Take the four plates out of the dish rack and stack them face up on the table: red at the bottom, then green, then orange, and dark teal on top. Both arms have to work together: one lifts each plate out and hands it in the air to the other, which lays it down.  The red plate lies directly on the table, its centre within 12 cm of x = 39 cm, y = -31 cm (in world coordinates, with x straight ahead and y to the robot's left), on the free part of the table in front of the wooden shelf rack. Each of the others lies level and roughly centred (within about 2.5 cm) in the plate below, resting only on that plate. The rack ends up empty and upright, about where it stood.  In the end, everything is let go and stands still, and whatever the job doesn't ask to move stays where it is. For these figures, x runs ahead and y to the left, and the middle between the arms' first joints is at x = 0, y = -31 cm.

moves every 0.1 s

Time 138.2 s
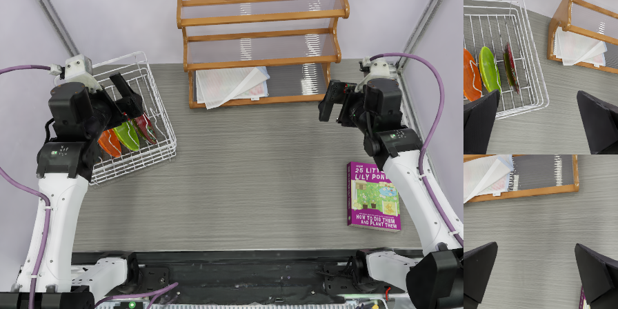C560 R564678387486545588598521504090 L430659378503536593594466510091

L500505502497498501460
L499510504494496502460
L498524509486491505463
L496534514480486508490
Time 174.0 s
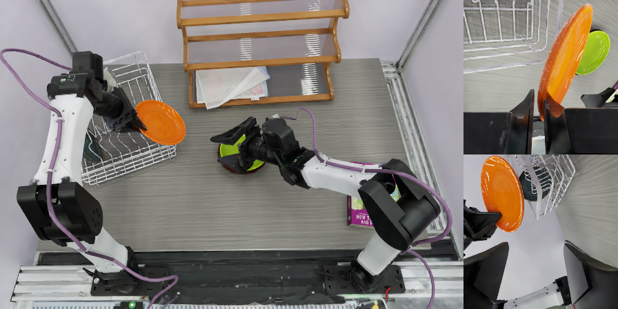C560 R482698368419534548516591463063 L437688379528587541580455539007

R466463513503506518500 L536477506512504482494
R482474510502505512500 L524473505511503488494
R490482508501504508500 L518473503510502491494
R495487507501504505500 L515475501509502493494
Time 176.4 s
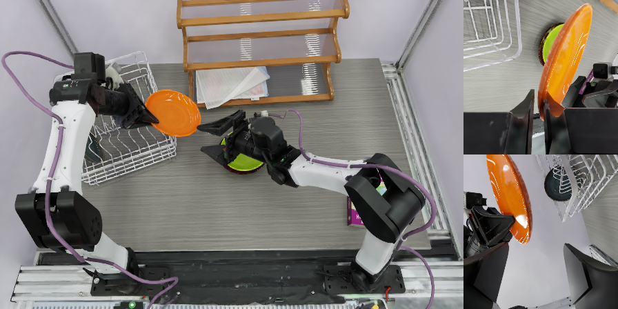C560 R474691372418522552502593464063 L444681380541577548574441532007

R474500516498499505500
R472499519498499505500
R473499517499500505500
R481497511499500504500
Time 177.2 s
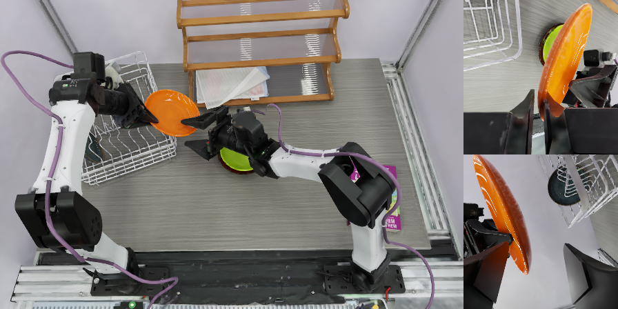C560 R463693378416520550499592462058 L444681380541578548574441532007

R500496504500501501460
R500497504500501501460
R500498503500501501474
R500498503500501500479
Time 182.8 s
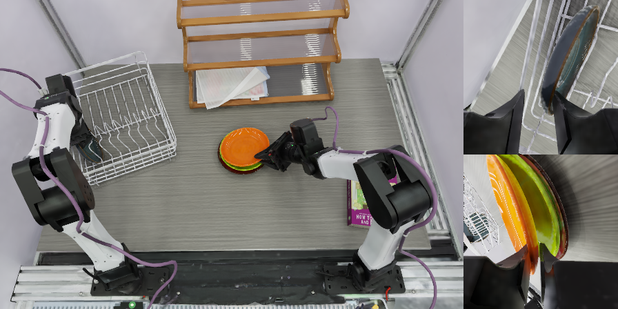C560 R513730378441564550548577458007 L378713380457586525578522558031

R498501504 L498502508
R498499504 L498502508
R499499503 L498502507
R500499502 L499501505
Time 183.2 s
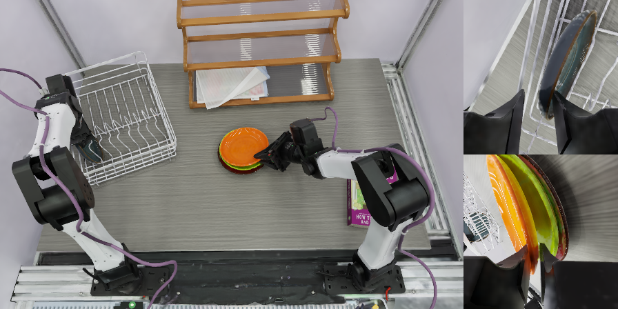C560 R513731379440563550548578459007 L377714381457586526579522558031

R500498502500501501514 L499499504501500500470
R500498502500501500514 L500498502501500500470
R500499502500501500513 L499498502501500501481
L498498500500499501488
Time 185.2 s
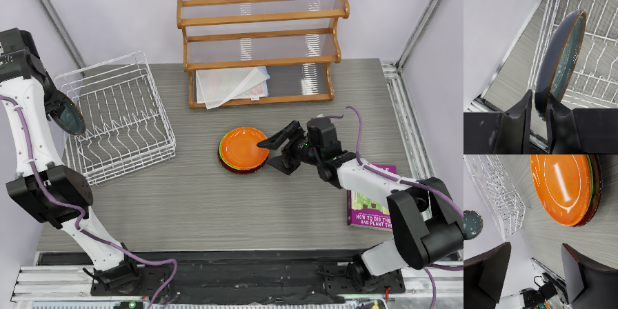C560 R517712372435553555538585463058 L380675380463585537581509558012

R428464495498498521506 L603509498506513465490
R426464503499501523500 L606503496509512464490
R426462507501503524500 L606496496511511463490
R433461510502504523500 L604491501514511463490
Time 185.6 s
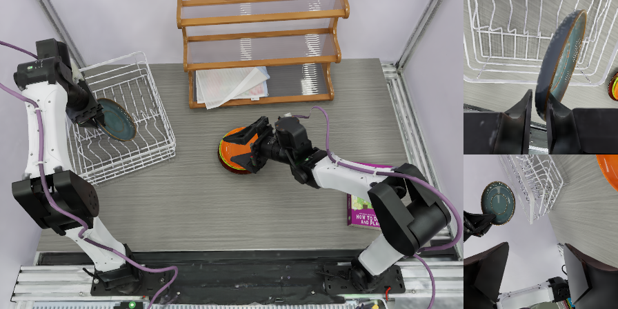C560 R489700370421537549520591464063 L411683379500592539586480547012

R440461510503504522500 L603491505515511462490
R457469510502505517500 L594492506514510465490
R470476508502505513500 L585489506513509467490
R486487506501505507500 L564483507513506474490
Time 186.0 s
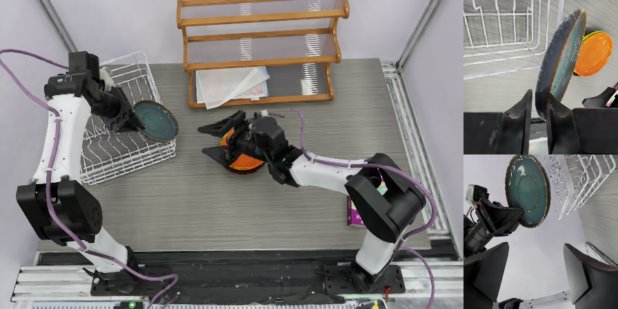C560 R475692371417523550505594465063 L433687379526587542582457539012

R494494504501504504500 L548479506512504479490
R498500502500503501500 L531477504510503485490
R499503501 L522477502509502489490
R499505501 L518479499507502492490
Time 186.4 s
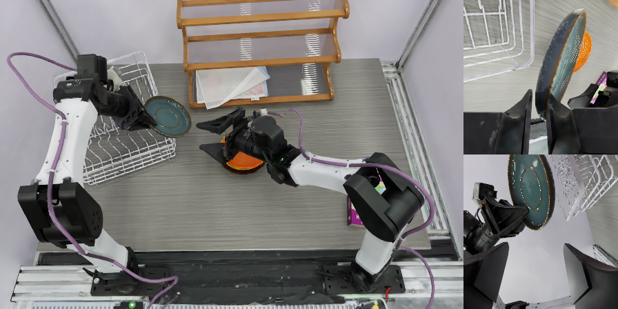C560 R474689372417519552500594466063 L441687382537581546576446535012

R499505501 L516481496506502493490
R499505500 L515482495505503493490
R499504499 L515482495505503493490
R499502498 L514483495505503494490
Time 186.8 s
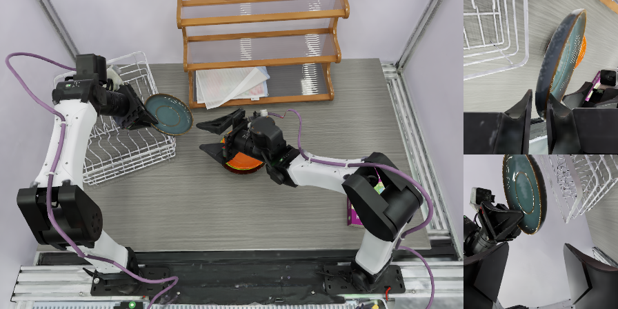C560 R474690373418520554500594465063 L443684382539579548575442533012

L511488496504502495490
R501502499 L506495498502502497490
R501502499
L499504502
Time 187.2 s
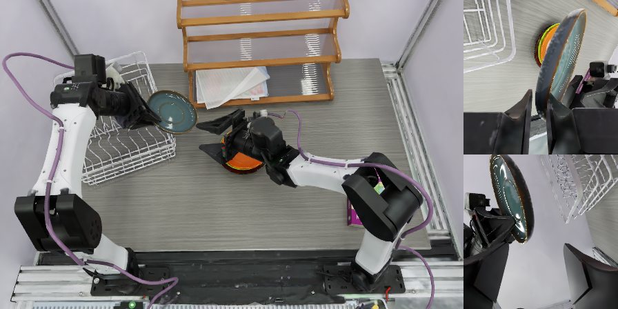C560 R474690373418520554500594466063 L446681380543575550573438530012

L498505502
R501502499 L498505502
R501502499 L498505502
L499504502
R501502499 L499504502
R501502499 L499504502
R501502499 L499502501
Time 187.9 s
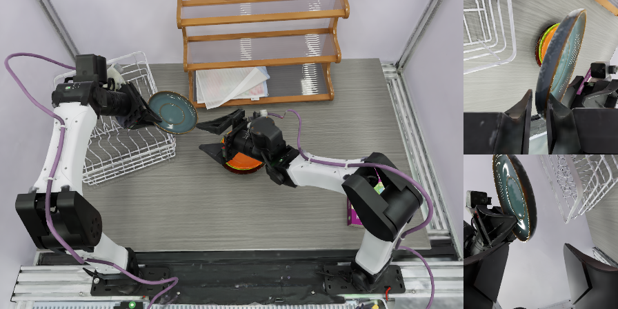C560 R474690373418520554500594466063 L446682381543576549573439531012

hold
hold
hold
hold
hold
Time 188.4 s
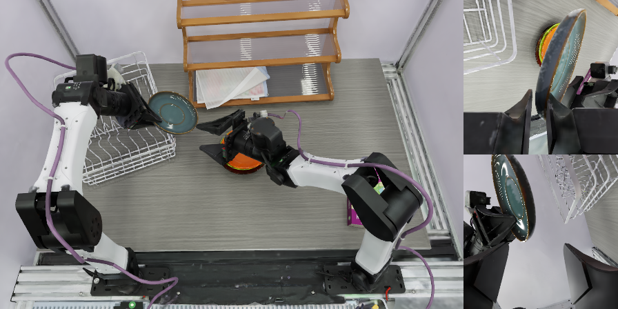C560 R474691373418520554500594465063 L446682381543576549573439530012

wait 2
R496499503500499502500
R491500506499499503500
R481500512498499506500
R472501517497498508500
R467494521497498509500
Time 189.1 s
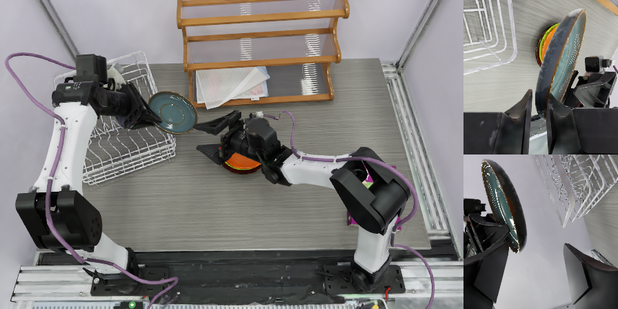C560 R470695376418521553499593463063 L446682381543576549573439530012

R467487519498498510500
R475484513499498508500
R482483508500498507500
R489486504499499505500
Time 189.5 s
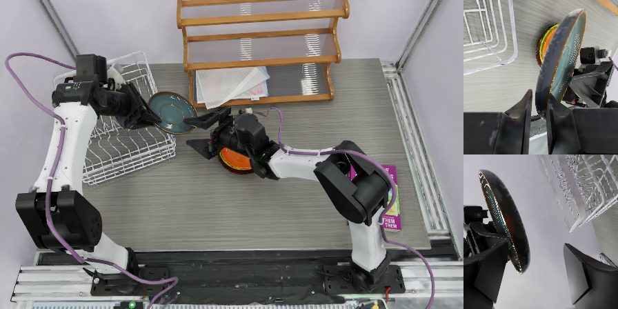C560 R464695380417517553496593463063 L446682381543576549573439530012

R491488502499499505500
R492489502499499504460
R493490502499499504460
R493489502500499504460
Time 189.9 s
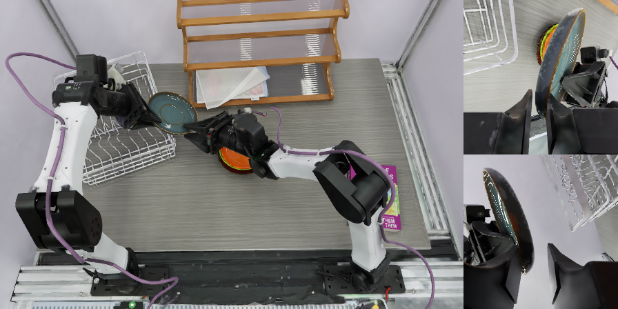C560 R463694380416516553494593463024 L446683381543576549574439530012

R494491502499499503474
R495493501499499502479 L500498500
R496498500499499501489 L501498500
R497497499499499501489 L502498500
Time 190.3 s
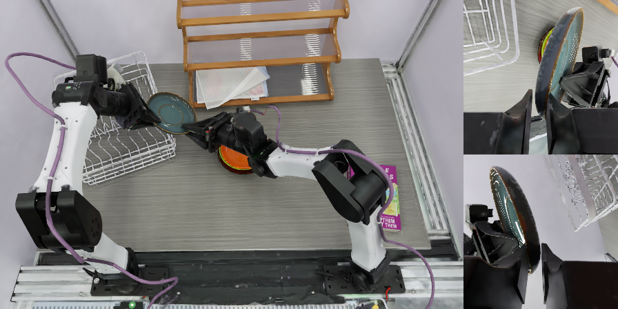C560 R462693381416515552493593463012 L445683381542576549574440530012

R498497499499499501489 L502498500
R499496499 L502497500500500499531
R499497499 L501497499500500499531
R499497499 L498491495500500499528
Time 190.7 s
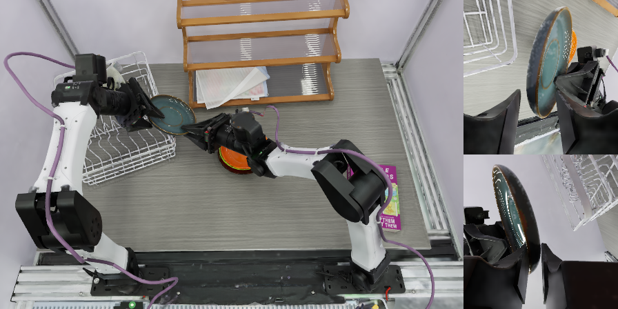C560 R462695380416518551494591460011 L445682382543575550573439529041

R500493500 L492487490
R507492502504500500490 L484476480
R514498502504501497490 L476466472
R531511502503501490490 L466464467
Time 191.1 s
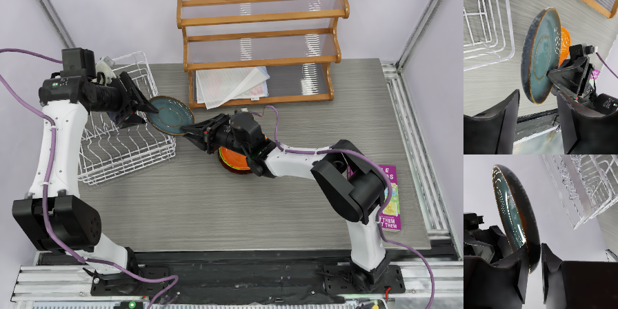C560 R461695380415518550495591459011 L441673380543573553572437528042

R547521500502501484490 L462468464496501501500
R569531501502501478490 L465484467493502501500
R581533502502501474490 L471497471490503501500
R584535500503500472490 L484509478489504500500
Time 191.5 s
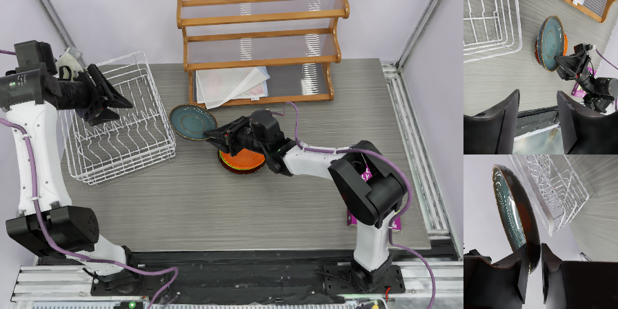C560 R479704382422535552511589456011 L431661374541571558573436526042

R583540495502498470490 L492517485488503500500
R578545490501497469490 L497519489489503499500
R575549487499496469490 L497517492490502500500
R563543486499495474490 L497516493491501500500
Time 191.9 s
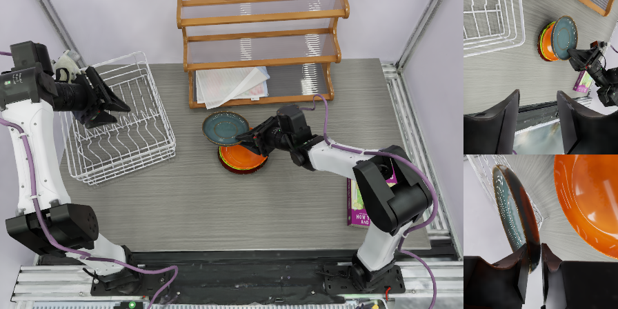C560 R502714384434554553533584456011 L430662372543572555573437526042

R552536486499495478490 L496516494492501500500
R534524486499495485490 L496513495493500500500
R520513486500496491490 L496510496495500500500
R512506488501497495490 L498507497496499500500
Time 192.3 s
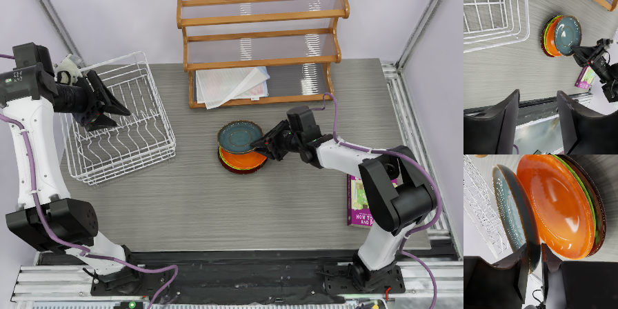C560 R510721382441563550544578455011 L430664371543575551573438529042

R510502490501498497490 L499505498
R509501491501498497490 L499503499
R509502491501498497490 L499503500
R508501493 L499502500
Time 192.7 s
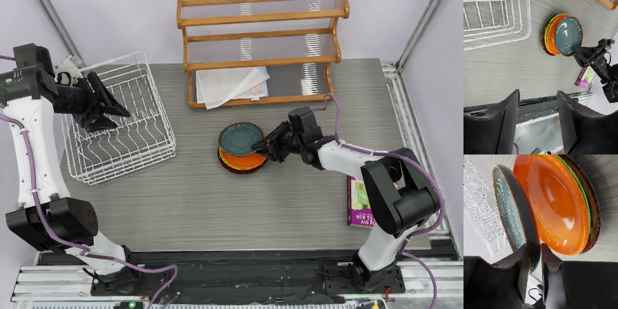C560 R511721381441563550547577457011 L430665370543575549573438530042

R506502496 L499502500
R504502499
R501503499
hold
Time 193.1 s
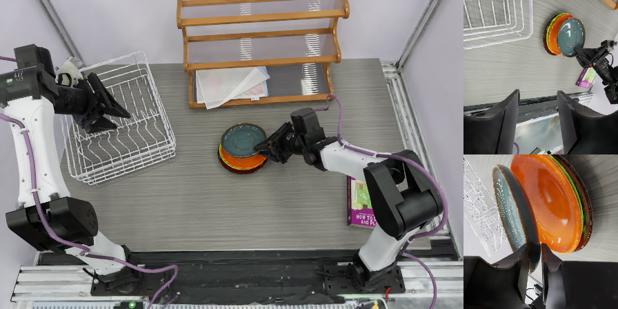C560 R513721380442564550548577458011 L429666370543576549573439531042

L500498501
L500498501
L500498501
L500498501
R500503501501499501490 L500498501
R501507503502498500490
R503514505504497499490 L500498501
R503518510507496499490
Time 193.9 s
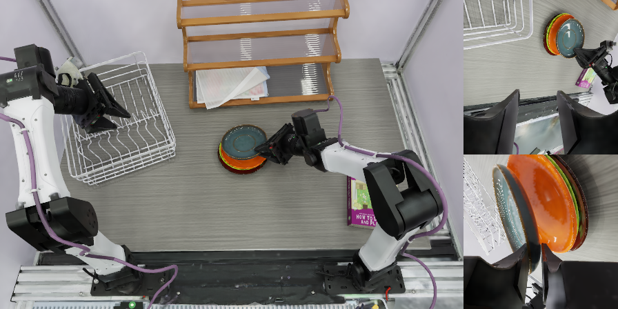C560 R514723380441564549549577459011 L429666370543576549573439531042

R503522510507496499490
R502523509506496499490
R500515507505497499490
R498507507504498500490
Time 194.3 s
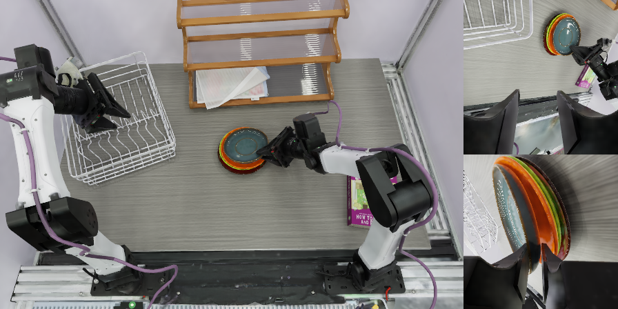C560 R515729381441563550551577463011 L429666370543576549573439531042

R497502507504499501490
R498502506
R498503505
R499505504
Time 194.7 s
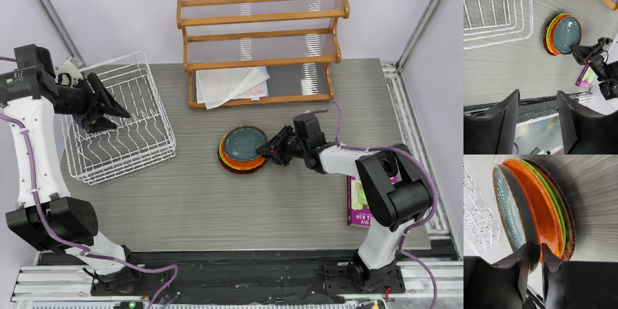C560 R514728382440562551551579465011 L429666370543576549573439531042

R499505503501500500516
R500503502500500500516
R500501501500500500514
R501503500
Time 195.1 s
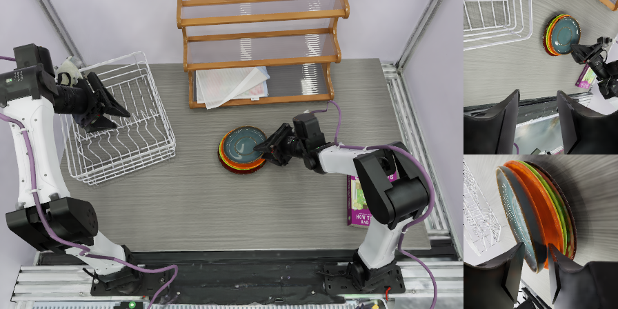C560 R514728382439560551550580466026 L429666371543576549573439531042

R501503499
R501503499
R501503499
R504502497
R506502496
R511501490
R517501484
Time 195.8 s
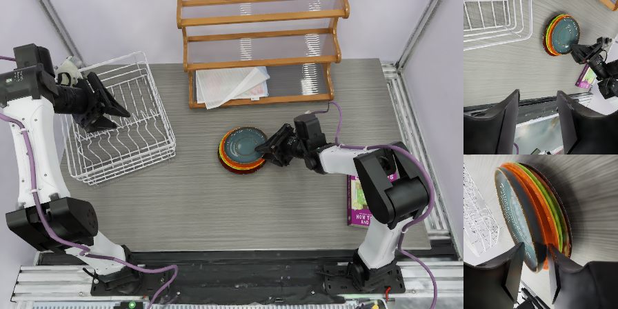C560 R515729382439561551550579466026 L429666371543576549573439531042

R522497478
R527494474
R528487472
R526481471497499498500
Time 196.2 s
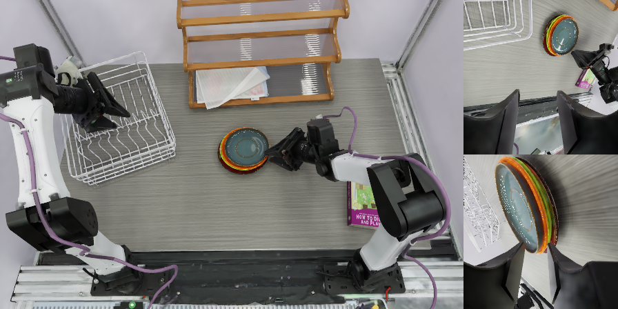C560 R522726377440559553549580467026 L429666371543576549573439531042

R522465472498498498500
R521456471497498498500
R519459471495498498538
R517463473494498498538
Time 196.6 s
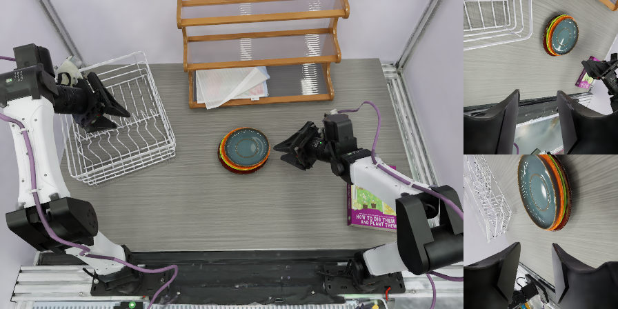C560 R529711372439557555549582469049 L429666371543576549573439531042

R511476480493498498528
R508488483493498498500
R504497486493499498500
R503500489495499498500
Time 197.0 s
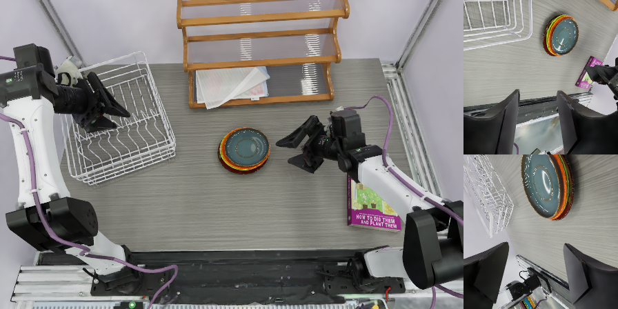C560 R531707370439559553550580467063 L429666371543576549573439531042

R501497492497499499500
R501495494
R501494495
R501494496
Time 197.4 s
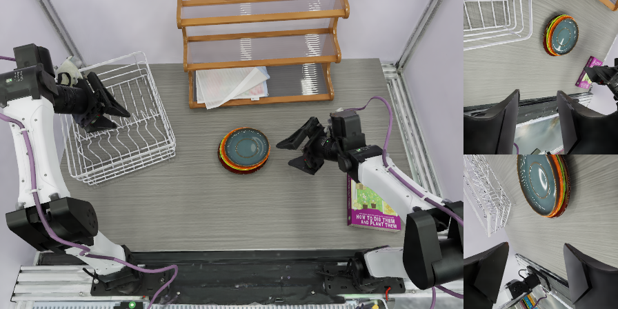C560 R531708368439561551550579465063 L429666371543576549573439531042

R501494497
R500495498
R500498499
hold
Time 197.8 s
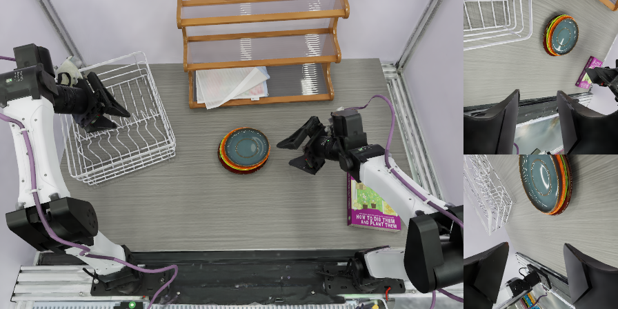C560 R531706368439561551551579466063 L429666371543576549573439531042

hold
hold
hold
hold
